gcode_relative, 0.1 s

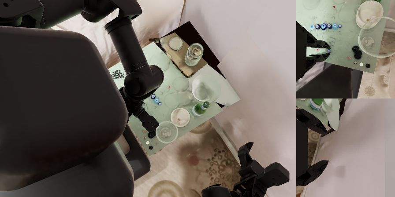R 469 -337 159, 78 22 -59, 27 -96 0, 94. L 158 49 13, 0 0 -100, -98 -19 0, 12. Camera 137 -102 986, 10 17 -98, 85 -52 0

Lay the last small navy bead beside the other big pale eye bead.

T1 G91 G1 X0.0 Y0.0 Z0.0 A0.0 B0.0 C0.0 S94.4
T2 G91 G1 X0.0 Y0.0 Z0.0 A0.0 B0.0 C0.0 S4.2
